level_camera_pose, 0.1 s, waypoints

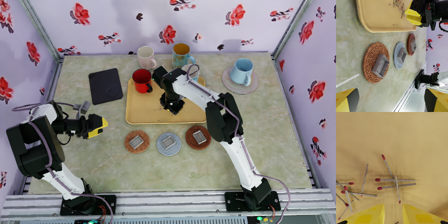R 20 920 548, 1 100 6, 77 3 -64, 17. L -255 838 421, 86 47 21, 49 -87 -5, 68. Camera 955, 0 86 51, 100 0 0
R505730387501600506577503436017 L436710355586547521549413495068

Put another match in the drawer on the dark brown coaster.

R506732387502600504584501446018 L436710355586546522548412495068
